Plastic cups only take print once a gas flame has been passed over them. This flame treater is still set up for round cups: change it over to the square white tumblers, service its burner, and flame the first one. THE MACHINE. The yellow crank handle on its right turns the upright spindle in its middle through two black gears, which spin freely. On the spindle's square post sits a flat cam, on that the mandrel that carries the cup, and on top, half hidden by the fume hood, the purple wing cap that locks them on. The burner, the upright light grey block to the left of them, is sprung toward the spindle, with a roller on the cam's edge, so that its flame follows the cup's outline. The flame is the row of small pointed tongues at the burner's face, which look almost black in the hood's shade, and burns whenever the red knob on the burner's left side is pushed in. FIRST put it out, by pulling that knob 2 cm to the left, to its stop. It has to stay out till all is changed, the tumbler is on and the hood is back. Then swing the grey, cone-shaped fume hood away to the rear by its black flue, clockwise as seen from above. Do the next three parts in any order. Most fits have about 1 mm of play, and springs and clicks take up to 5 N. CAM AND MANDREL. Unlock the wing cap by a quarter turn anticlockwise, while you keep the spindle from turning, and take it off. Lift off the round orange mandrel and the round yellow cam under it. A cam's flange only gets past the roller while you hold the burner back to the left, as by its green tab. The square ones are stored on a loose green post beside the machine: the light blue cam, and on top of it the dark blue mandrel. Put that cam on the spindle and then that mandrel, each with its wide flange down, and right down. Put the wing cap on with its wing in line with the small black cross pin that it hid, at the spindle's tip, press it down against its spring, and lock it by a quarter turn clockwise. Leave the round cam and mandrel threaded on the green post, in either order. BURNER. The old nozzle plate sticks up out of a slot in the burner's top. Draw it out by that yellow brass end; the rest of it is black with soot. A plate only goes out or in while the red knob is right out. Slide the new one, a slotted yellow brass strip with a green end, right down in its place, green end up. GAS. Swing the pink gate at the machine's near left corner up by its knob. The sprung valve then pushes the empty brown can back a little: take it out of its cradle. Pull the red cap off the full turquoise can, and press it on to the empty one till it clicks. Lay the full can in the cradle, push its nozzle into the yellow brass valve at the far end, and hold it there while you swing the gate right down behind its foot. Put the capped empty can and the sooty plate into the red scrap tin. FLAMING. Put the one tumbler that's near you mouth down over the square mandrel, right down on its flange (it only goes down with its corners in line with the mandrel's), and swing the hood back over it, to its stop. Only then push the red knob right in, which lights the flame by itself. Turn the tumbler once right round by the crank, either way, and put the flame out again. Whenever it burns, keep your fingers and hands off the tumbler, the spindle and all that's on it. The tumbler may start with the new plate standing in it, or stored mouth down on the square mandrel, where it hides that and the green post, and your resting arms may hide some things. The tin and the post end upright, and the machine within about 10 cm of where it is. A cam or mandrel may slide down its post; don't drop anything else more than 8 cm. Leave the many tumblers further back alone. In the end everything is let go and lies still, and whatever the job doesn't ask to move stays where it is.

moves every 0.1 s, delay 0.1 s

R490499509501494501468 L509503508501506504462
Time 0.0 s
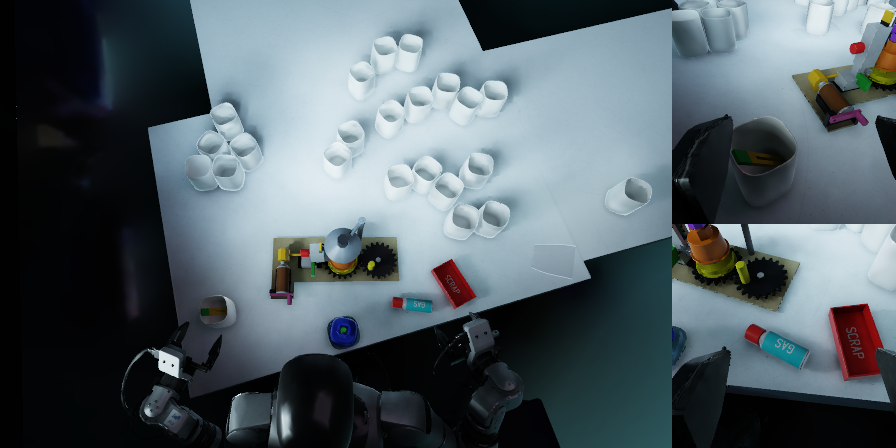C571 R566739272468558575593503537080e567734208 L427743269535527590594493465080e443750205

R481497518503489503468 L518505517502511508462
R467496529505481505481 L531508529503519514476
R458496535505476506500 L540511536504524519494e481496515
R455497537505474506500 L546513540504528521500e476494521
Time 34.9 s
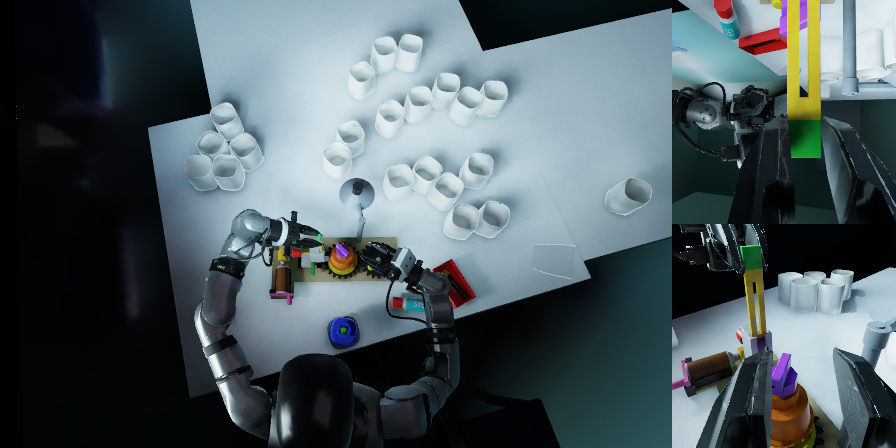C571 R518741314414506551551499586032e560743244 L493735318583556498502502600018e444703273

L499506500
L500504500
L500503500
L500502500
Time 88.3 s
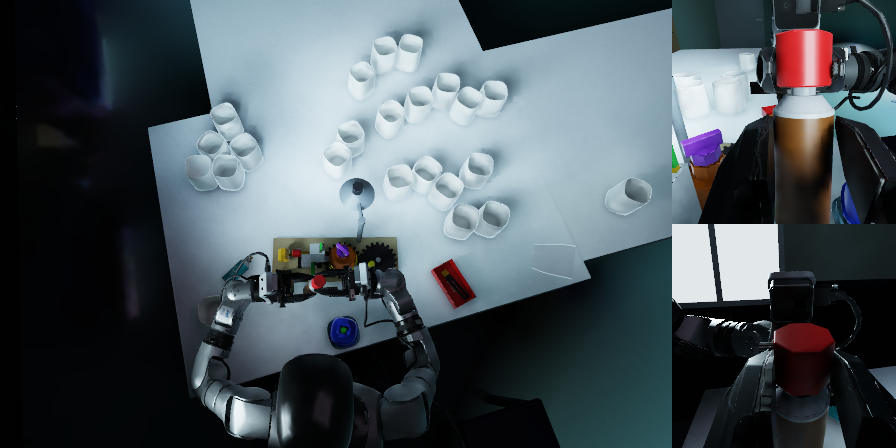C571 R489733293403474495494502600028e550746251 L490740292599492508508499400034e430744243

R496517498 L500497499
R496517498 L500497499
R495519497498499497490 L500497499
R495520498498499496490 L501496499
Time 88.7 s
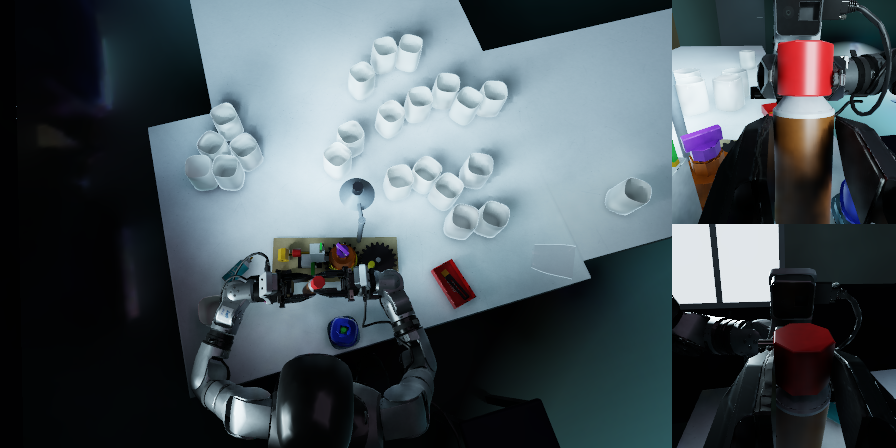C571 R488734293404472495495501600028e548747251 L490741292599493508508498400034e430744243

R495521498497500496490 L501495500
R495522498496500495490 L501495500
R495523497496499495490 L501494499
R495524496495499494490 L502493499
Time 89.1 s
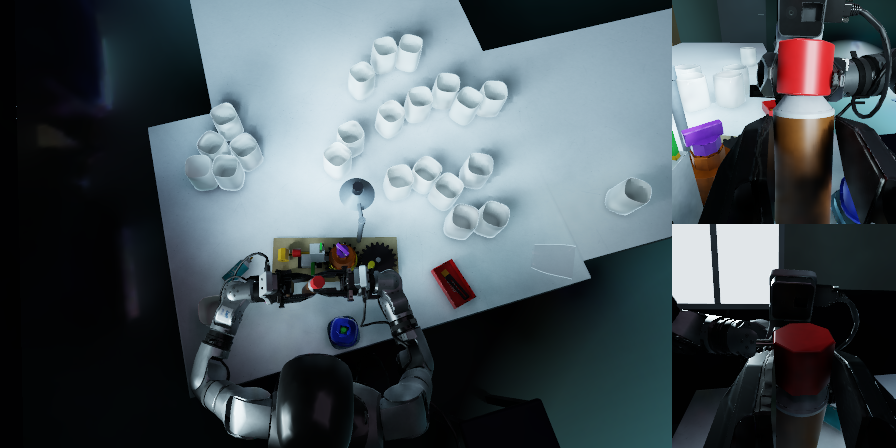C571 R488735293405470495495498600028e547747251 L489742293599494509509497400034e430744243

R494524496495499494490 L502493499502502498490
R494525496495499494490 L502492499502502497490
R494526496494498494490 L502491499502502497490
R494526495494498493490 L503490498503502497490
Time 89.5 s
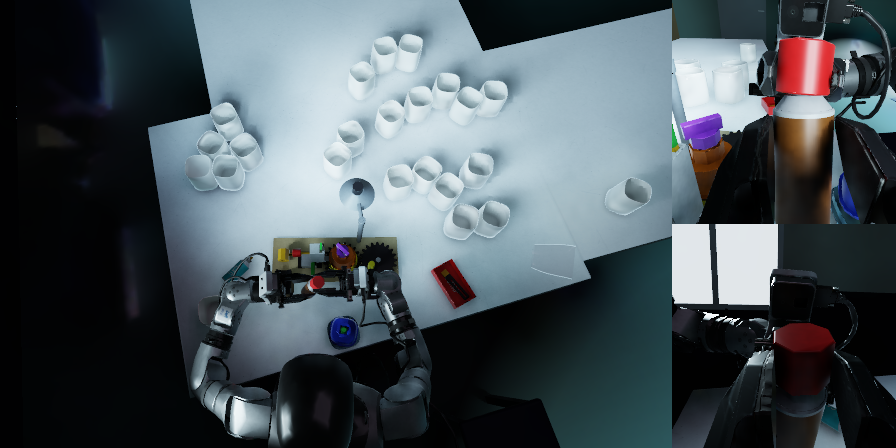C571 R488736293405469495496497600028e546747251 L489743293599495509509494401034e430743243

R493526495494498493490 L503489498504501497490
R493527495494498493490 L503488498504502496490
R493529494494498492490 L504487498505502496490
R500500500500500500490 L504486498505502496490
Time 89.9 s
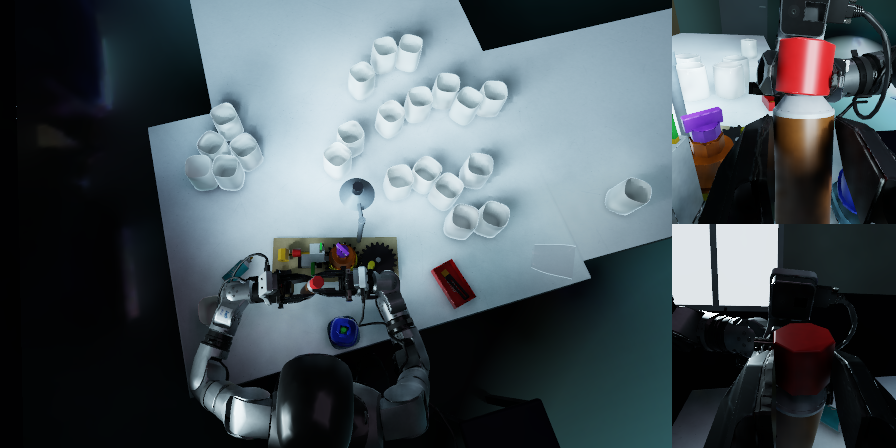C571 R487737293405468495496496600028e545748251 L489744293599496510510494401034e430743243

R500500500 L504486498505502496490
R500502500 L504486498504502496490
R498507500497500498490 L503489498503502496490
R497509499497500498490 L503490498503502496490
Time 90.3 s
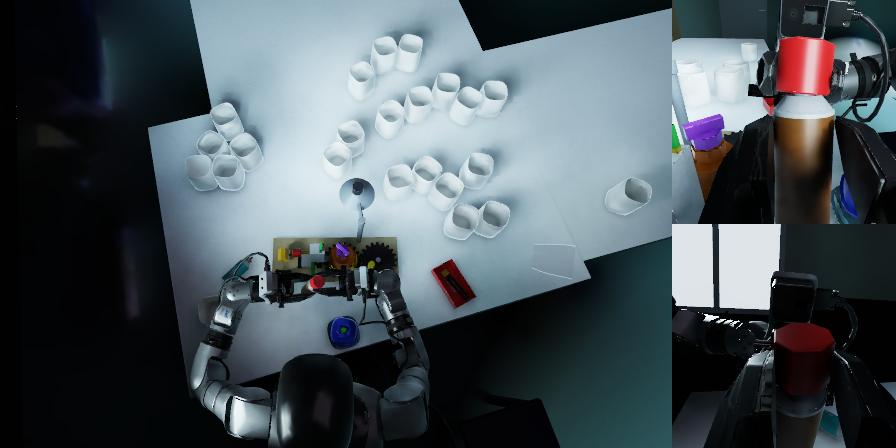C571 R488736293406467494496494600028e545747251 L489743293599495510509496401034e430743243

R497510499497500497490 L503491498503502497490
R496511499497500497490 L502491498503502497490
R496511499496500497490 L502492498503502497490
R496511499496500497490 L502492497503502497490
R498504498495499495490 L502492498502502497490
R500496498494499494490 L502492498502502497490
